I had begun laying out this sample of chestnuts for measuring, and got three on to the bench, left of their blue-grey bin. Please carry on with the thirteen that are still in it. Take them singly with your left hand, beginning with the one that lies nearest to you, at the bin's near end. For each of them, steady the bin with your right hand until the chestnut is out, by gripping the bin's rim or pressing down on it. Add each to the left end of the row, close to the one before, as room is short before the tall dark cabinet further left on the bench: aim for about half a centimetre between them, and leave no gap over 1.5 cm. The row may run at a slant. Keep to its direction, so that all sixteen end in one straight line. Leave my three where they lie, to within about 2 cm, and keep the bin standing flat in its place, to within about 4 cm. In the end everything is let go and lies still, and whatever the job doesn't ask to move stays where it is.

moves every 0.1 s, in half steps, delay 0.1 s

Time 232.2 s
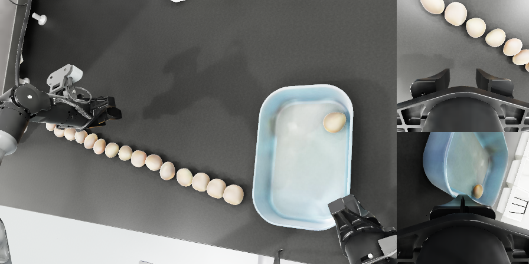C556 R470658263468559575475419553000 L350654315503599516401505487046

L601522485497534494500
L602520484497534494500
L602522484497532494500
L601522482496532493500
L601522482496532493500
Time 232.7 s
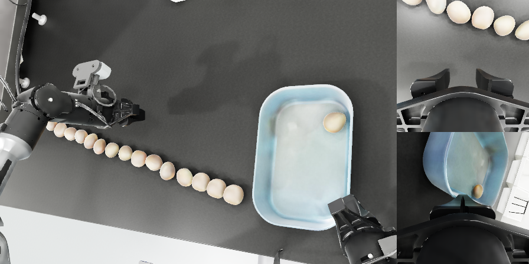C556 R470658263468559575475419553000 L368652312507598517401505512046

L601522482497534494500
L601522482497532494500
L601522482497532494500
L603522481499532493500
L600522481499532493500
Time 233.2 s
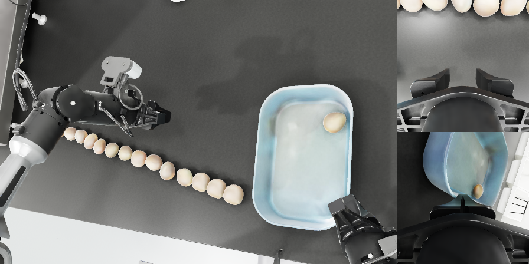C556 R470658263468559575475419553000 L385652310513597518407506535046

L600522481499532493500
L600522481497532494500
L601522482497532494500
L602520484499532493500
L605522487499532493500
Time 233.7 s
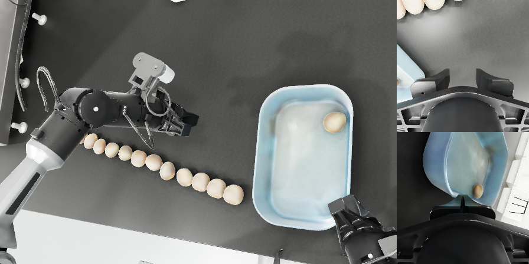C556 R470658263468559575475419553000 L403650306520596519418506557046

L602524487499532493500
L602524487502532493500
L604524485502532493500
L604524485502530493500
L605524487502530493500
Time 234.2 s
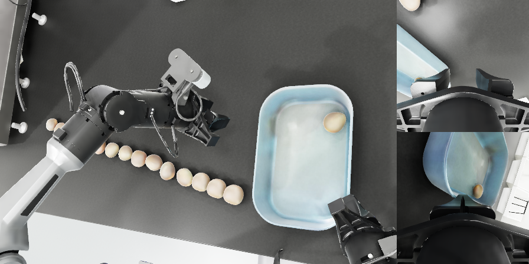C556 R470658263468559575475419553000 L420650304527595518434504575046

L605524487502532493500
L604522485502532493500
L604522485503530492500
L605522484503530492500
L605522484505530490500
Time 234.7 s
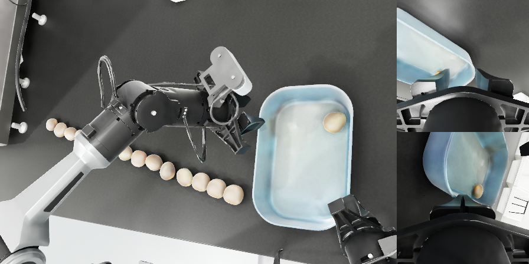C556 R470658263468559575475419553000 L438650301534593516453501588046

L604520485505530490500
L577520489503520492500
L571518488503516492500
L567518490500514492500
L568516491500514492500
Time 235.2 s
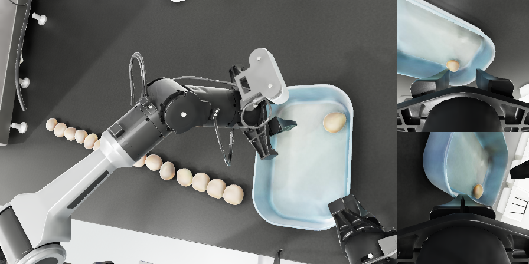C556 R470658263468559575475419553000 L452650299540591515470497595046

L558516492500512492500
L551516490500510492500
L547516492499508493500
L544514492499506493500
L543514493499504493500
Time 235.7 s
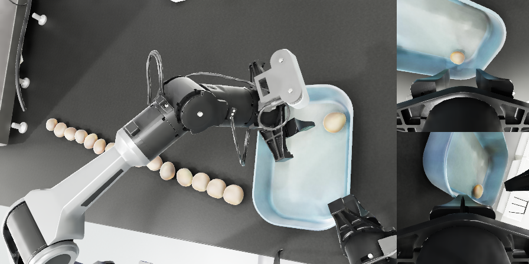C556 R470658263468559575475419553000 L459651298543589514479495598046

L540514493499504493500
L540514493499504493500
L540514493499504493500
L536514494496502493500
L530512494496500493500
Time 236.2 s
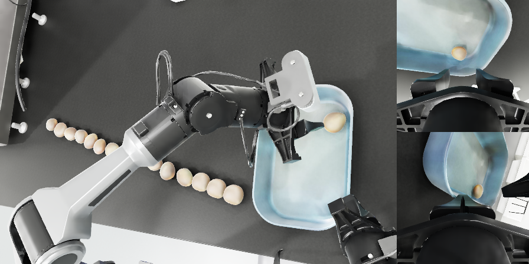C556 R470658263468559575475419553000 L463651298544589514484493598046

L526512495496500493500
L523512495495498494500
L523512495495498494500
L521512496495498494500
L517510495496498496500
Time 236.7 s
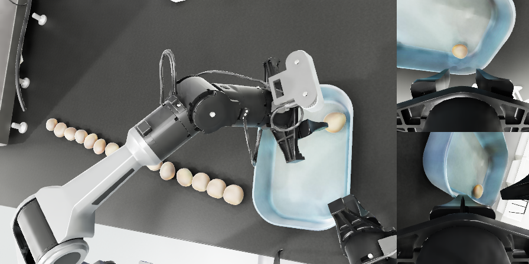C556 R470658263468559575475419553000 L464652297546588513484494599046

L511506498
L506502500
hold
hold
hold
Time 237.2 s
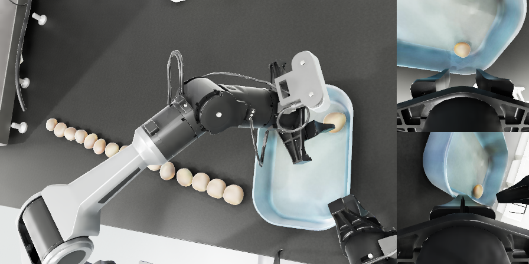C556 R470658263468559575475419553000 L466653297547588512484495599046

hold
L500518500498500504500
L499538501496500507500
L500556500493500510500
L499562499494502511500
L499554499495502510500
L499544499497502508500
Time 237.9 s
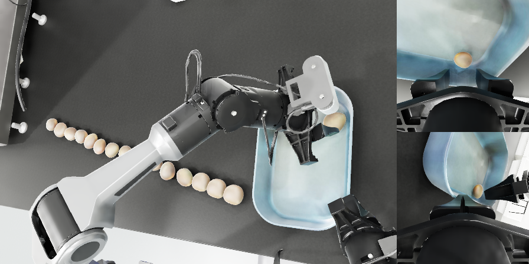C556 R470658263468559575475419553000 L466661297543590509484498599046

L497530500497502506500
L497524500497502506500
L497520500
L496518498
L496518498500502506500
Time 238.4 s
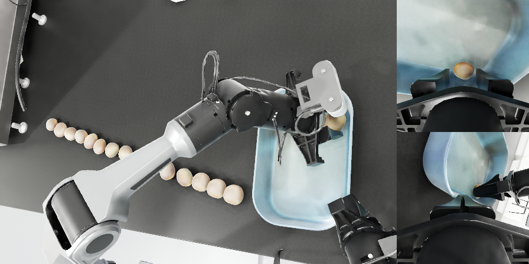C556 R470658263468559575475419553000 L466668297540591506484500599046

L496512498
L496514496497502506500
L494512497498502504500
L493510496
L492508494
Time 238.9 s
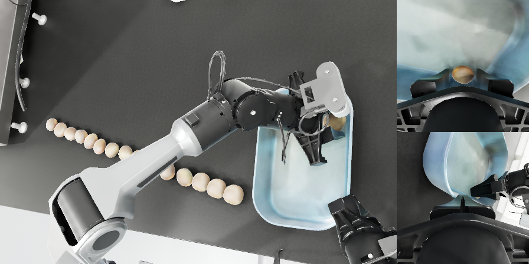C556 R470658263468559575475419553000 L467670297539592506484501599046

L493506496498502504472
L492506494498502504472
L492506494498502504482
L492506494498502504482
L492506494498502504482
L492506494
L493506496
L493506496
L493504496
L493504496
L495504494
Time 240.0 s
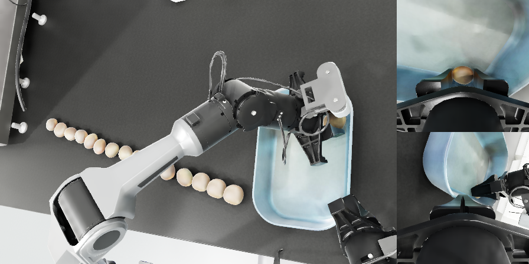C556 R470658263468559575475419553000 L467670297539592506484500599036

L495504494
L496504496
L496504496
L497504497
L497504497
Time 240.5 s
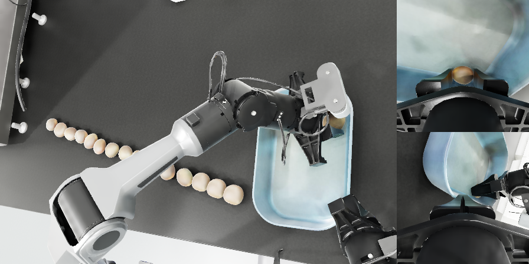C556 R470658263468559575475419553000 L466670297539592506484500599036

L497504497
L499502499
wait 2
L499482499503498497490
L499460499503498494490
L497420503508494488490
L503378509513488479490
L485378522512474478490
L464398528505462482490
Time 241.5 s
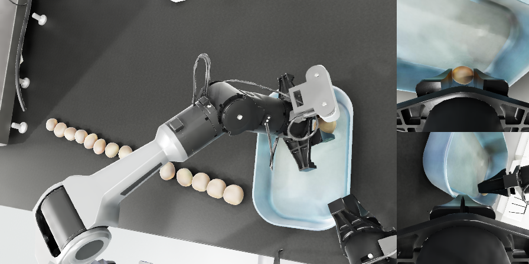C556 R470658263468559575475419553000 L463662295539592507483500598036

L442438529499454490490
L431462534495450494490
L428472537496448496490
L429476539496448496490
L429476539496448496490
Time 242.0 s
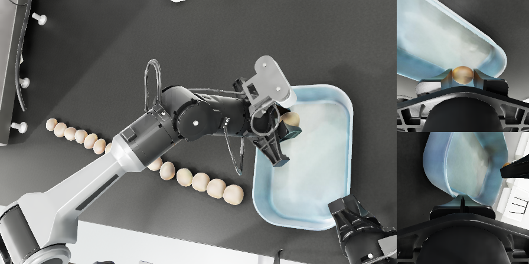C556 R470658263468559575475419553000 L450655296535593513455505589036

L429478539497448494490
L428480537499446496490
L428482537499446496490
L426484538500448497490
L425486537502448496490
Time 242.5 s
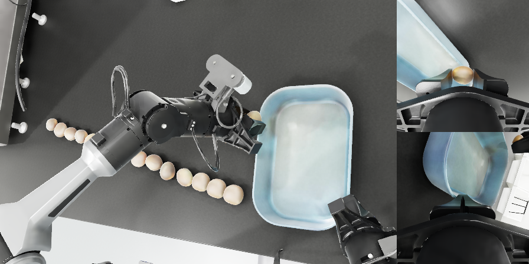C556 R470658263468559575475419553000 L433654299527595518426508567036

L425488537502448496490
L424488538502448496490
L425490540503448497490
L424492538504448499490
L422494537504448499490
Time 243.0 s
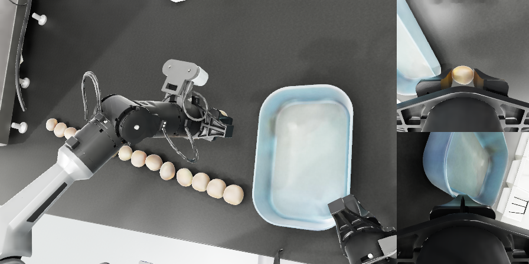C556 R470658263468559575475419553000 L417654302518596522407509537036

L419496537504448499490
L419496537504450499490
L419496537504450499490
L417496537506450500490
L417496537506450500490
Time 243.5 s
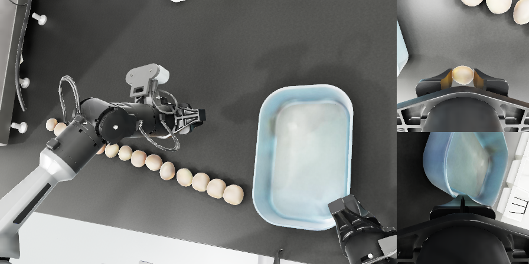C556 R470658263468559575475419553000 L400654305509597525400509502036

L415498535507450502490
L415498535507450502490
L414498534507450502490
L414498534507450502490
L413498532508450503490
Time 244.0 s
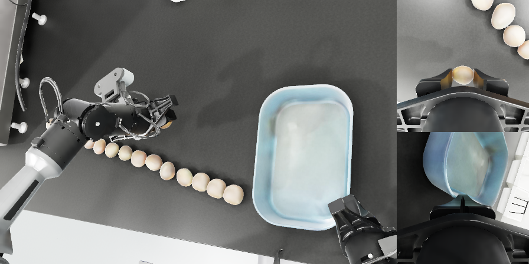C556 R470658263468559575475419553000 L384655309499597526406508467036

L410500532508450503490
L410500532508450503490
L408502531508452503490
L408502531508452503490
L408504534508452506490
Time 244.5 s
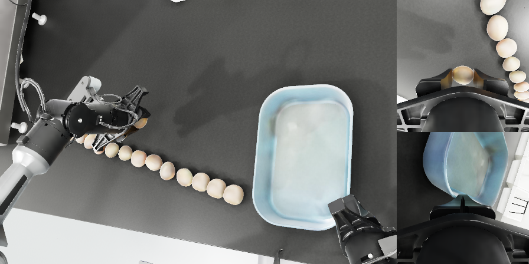C556 R470658263468559575475419553000 L367655311489596526424508436036

L411504537508454506490
L418502535508458506490
L431500532508468506490
L442500529508474506490
L450500528508480506490
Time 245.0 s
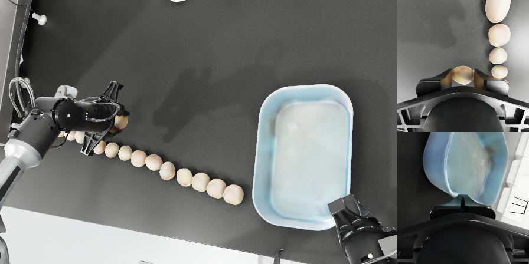C556 R470658263468559575475419553000 L353656314480595523447509416036

L455498528507482504490
L459498530507486504490
L464498528507490507490
L467498526505490506490
L472498523505494506490
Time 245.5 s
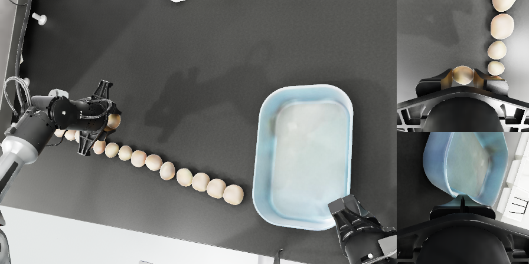C556 R470658263468559575475419553000 L347657315477595522457511410036

L471496524505494506490
L471498524505494506490
L471498524505494506490
L475496523504498507490
L481496523504500507490
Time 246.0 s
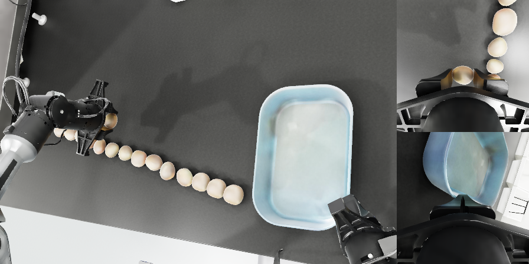C556 R470658263468559575475419553000 L344657315476595521462511408036

L482496522504502507490
L484496521504502507490
L484496521504502507490
L487496518504502504490
L492496512
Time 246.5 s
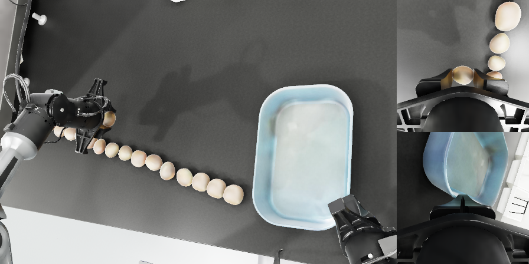C556 R470658263468559575475419553000 L343657317474594522462511408036

L497498508
L501498507
L500498506
hold
hold
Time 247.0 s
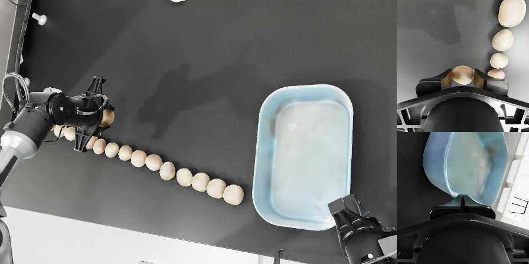C556 R470658263468559575475419553000 L342656318473594523462512408036

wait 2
L480500502500500503490
L460500507498498504490
L436500511497498506490
L420500511497500508490
L416500510497502508490
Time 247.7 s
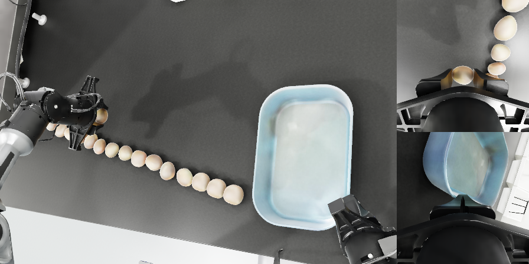C556 R470658263468559575475419553000 L335657319471593522464511408036

L415498511497502508490
L415498514497502508490
L416496515498502510490
L416496515500502508490
L415494514501502510490
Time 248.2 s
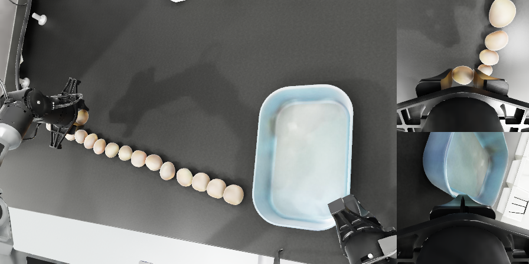C556 R470658263468559575475419553000 L317658322467592520464507407036

L416492515501502510490
L415490517501502510490
L413488518502502511490
L415486517504502510490
L415484517505502512490
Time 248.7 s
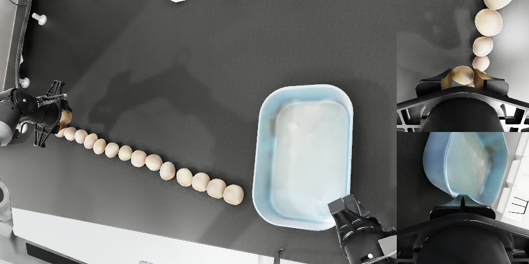C556 R470658263468559575475419553000 L300660325462591519464504407036

L413482518505502512490
L416478521507502513490
L414476520505502514490
L412474520507502516490
L413472518507502516490
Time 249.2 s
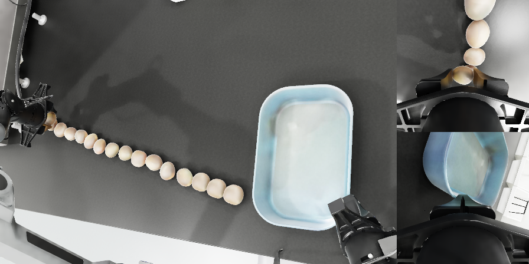C556 R470658263468559575475419553000 L282662328457588519464503407036

L416476518508502514490
L424478519508502514490
L443476515508502512490
L461482514507502510490
L471484516505504509490
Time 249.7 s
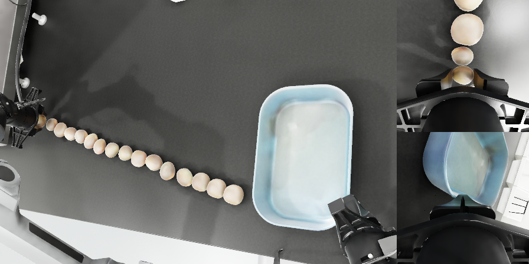C556 R470658263468559575475419553000 L267666329453586518465501406036

L477484516505504506490
L480484513505502506490
L485482511505502506490
L491478508507500504490
L493472510507502504490
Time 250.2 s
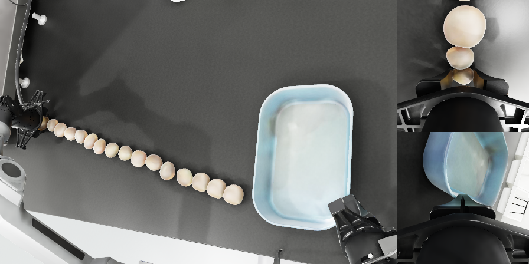C556 R470658263468559575475419553000 L264671330453587517464499407036

L494472511507502504490
L494476511507502504490
L495480510506500503490
L497478508506500503490
L498478507506500503490
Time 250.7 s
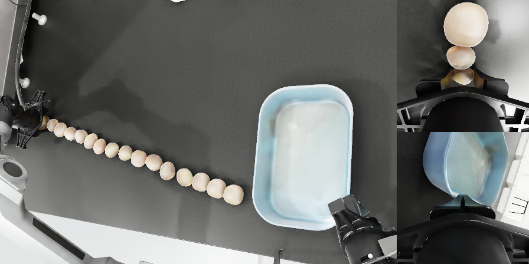C556 R470658263468559575475419553000 L263672330453586517464499407036

L500478506
L500478506
L500478506
L498478504
L500480506
L498482504
L498482504
L500484503
L500484503
L498484504
